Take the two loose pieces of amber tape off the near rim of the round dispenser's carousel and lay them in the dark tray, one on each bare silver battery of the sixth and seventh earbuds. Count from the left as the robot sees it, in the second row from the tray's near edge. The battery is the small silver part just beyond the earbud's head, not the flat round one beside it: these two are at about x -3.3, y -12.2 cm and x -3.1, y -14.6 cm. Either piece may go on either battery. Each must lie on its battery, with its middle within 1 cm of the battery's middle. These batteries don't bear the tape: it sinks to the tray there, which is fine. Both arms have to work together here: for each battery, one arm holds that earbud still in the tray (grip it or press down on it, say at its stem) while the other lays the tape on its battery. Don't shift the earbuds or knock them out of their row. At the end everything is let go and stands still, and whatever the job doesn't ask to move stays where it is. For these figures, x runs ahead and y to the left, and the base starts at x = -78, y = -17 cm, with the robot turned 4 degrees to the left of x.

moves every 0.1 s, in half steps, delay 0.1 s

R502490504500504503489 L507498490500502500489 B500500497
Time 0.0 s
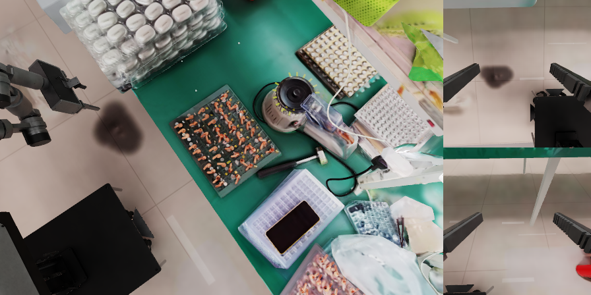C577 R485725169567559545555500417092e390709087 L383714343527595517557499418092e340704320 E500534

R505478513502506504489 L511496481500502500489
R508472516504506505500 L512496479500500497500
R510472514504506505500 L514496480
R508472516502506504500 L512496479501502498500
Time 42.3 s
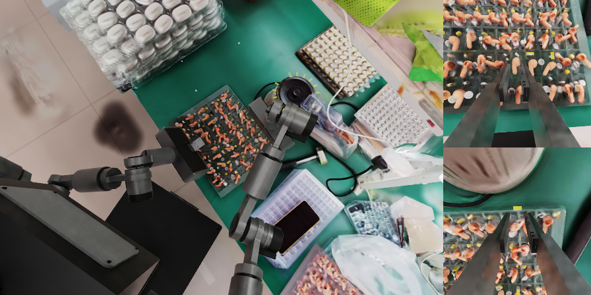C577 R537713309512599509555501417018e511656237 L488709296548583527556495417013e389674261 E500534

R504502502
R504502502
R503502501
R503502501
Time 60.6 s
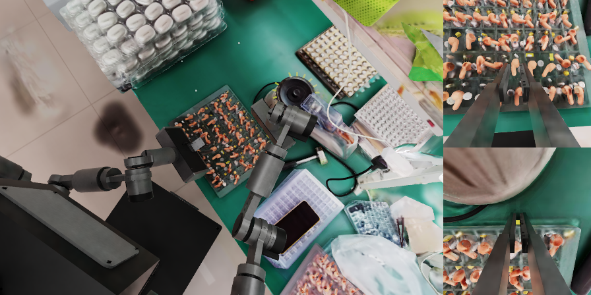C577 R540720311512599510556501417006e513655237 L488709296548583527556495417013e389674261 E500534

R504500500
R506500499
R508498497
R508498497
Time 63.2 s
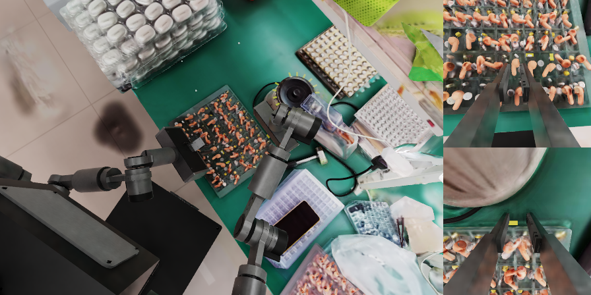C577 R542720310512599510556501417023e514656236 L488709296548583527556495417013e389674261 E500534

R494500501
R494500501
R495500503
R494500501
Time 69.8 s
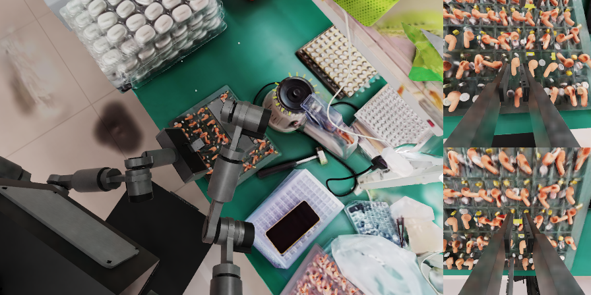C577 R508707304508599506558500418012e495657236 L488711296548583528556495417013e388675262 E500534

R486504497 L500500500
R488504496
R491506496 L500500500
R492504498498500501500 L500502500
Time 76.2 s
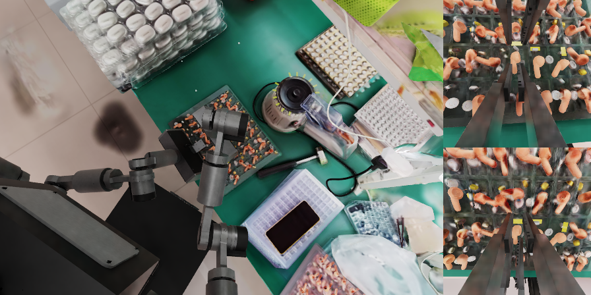C577 R496716302507600505558500419013e491661232 L488717297549583528556495417007e386676261 E500534

R500506500
R500504500
hold
hold
R500500500499500503514
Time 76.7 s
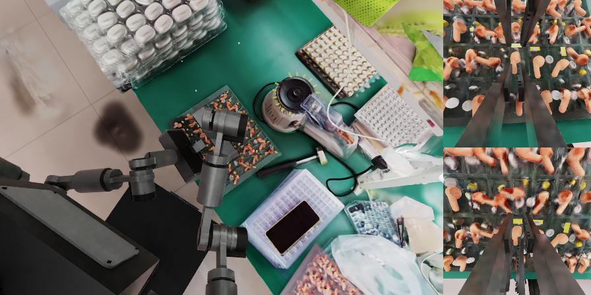C577 R496717302507600505558500419013e491661232 L488717297549583528556495417007e386676261 E500534

R500500500499500503506
hold
hold
hold
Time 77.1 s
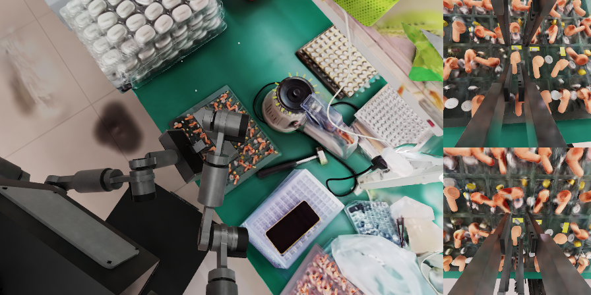C577 R497717301507600505558500419018e491661232 L489717296549583528555495417007e386676261 E500534

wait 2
R501494502
R501488502
R501482502
R501474502
R501484502
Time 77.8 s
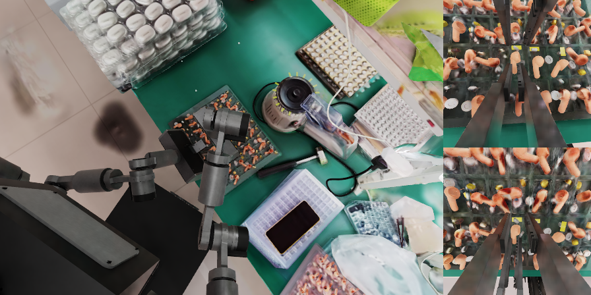C577 R497715301507600504558499419018e492661232 L489717296549583528555495417007e386676261 E500534

hold
hold
hold
hold
L500498500500500500514
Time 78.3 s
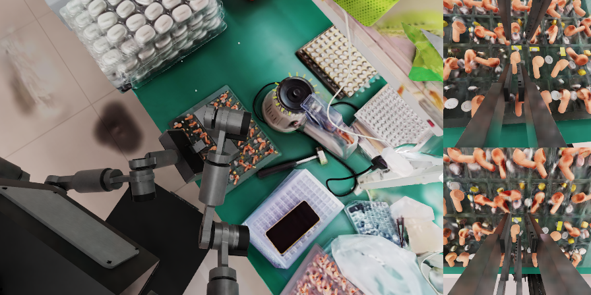C577 R497714301507600504558499418018e492660233 L489717296549583528555495417007e386676261 E500534

L500498500500500500506
hold
hold
hold
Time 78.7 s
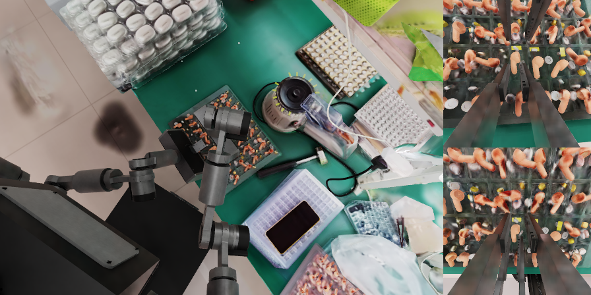C577 R497714301507600504558499419018e492660233 L489717297549583528555495417013e386676261 E500534

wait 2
R506488501 L499496498
R508476505 L497492499
R509474506 L498490501
R509474506 L500488500
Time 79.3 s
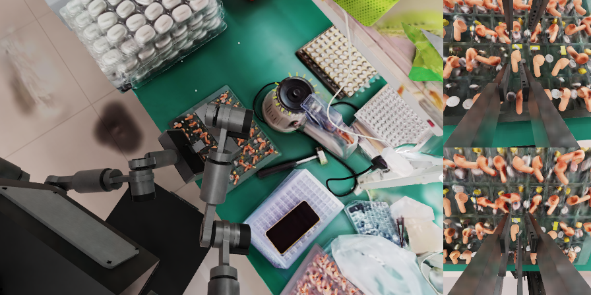C577 R499711302507600504558499419018e493659234 L488717296548583528556495417013e386676261 E500534

R507482503 L500492500
R507482503500500500510 L497486499500500500511
R507476503500500500510 L497480499500500500511
R508472505 L497478499
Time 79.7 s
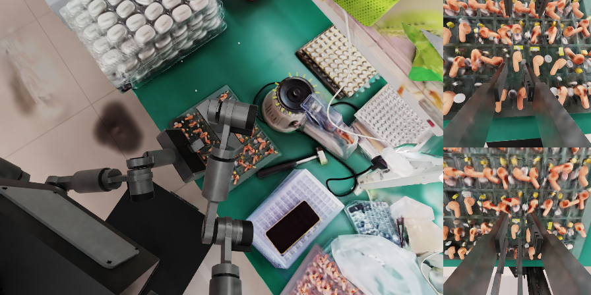C577 R500706303507600504558499419026e494657236 L487714296548583527556495417022e387676261 E500534

R509474506 L496478500
R508478505 L498482501
R504478502 L498478501500500500506
R503478501 L498472501500500500506
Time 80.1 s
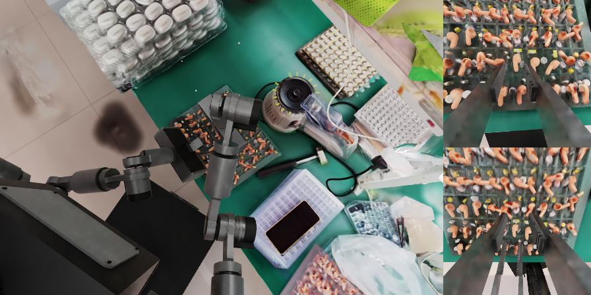C577 R502701304507600504558500419028e495654238 L486710296548584527556495417026e388675260 E500534

R503476501 L498472501
R501476502 L498474501
R501488502 L499486503
L501496502e500502512
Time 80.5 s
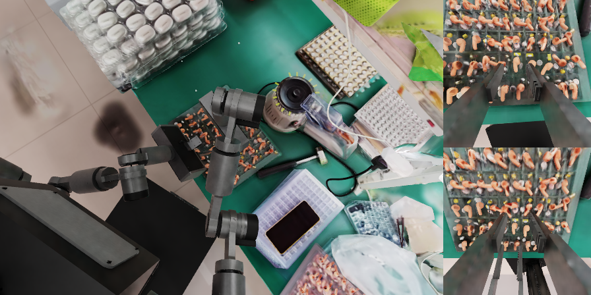C577 R503697304507600504558499418028e496652240 L486705296548584527556495417029e390674260 E500534

Le499502510
hold
hold
hold
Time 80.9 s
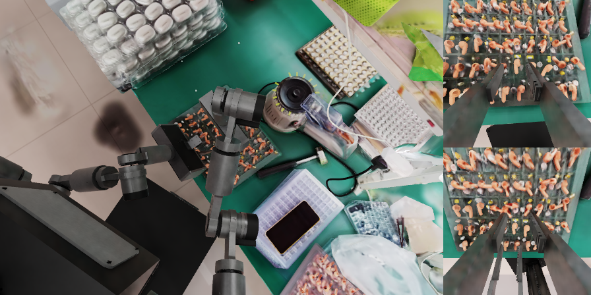C577 R503697304507600504558499418028e496652240 L486704297548583527556495417029e390674261 E500534

hold
hold
hold
hold
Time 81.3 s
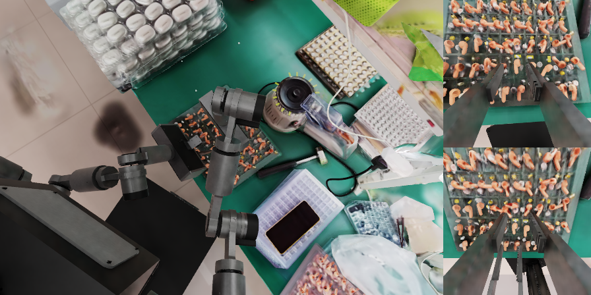C577 R503697304507600504558499418028e496652240 L486704297548583527556495417029e390674261 E500534

hold
hold
hold
hold
